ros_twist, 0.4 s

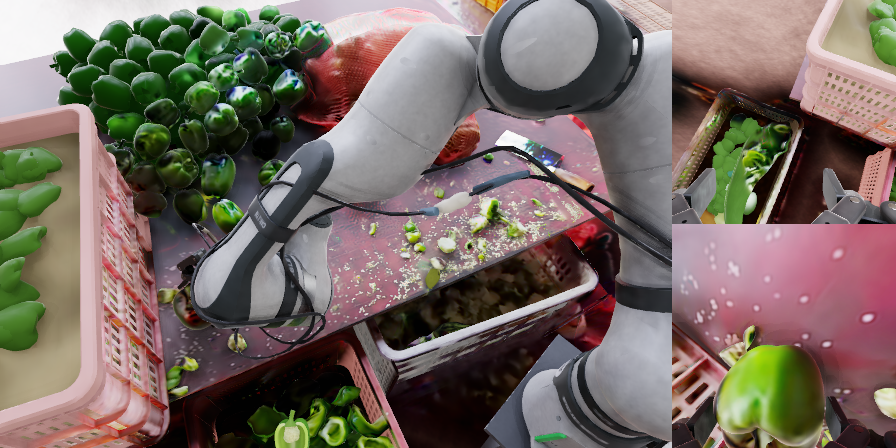R 565 -57 402, 39 49 -78, -88 -6 -47, 89. L 347 447 754, 48 1 -88, -1 -100 -2, 89. Camera 155 -11 1138, 41 -40 -82, -69 -73 1

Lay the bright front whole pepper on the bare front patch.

right_twist: {linear: {x: -0.008, y: -0.065, z: 0.092}, angular: {x: 0.00, y: 0.21, z: -0.43}}
right_gripper: {position: 0.089}
left_twist: {linear: {x: 0.000, y: 0.000, z: 0.000}, angular: {x: 0.00, y: 0.00, z: 0.00}}
left_gripper: {position: 0.089}
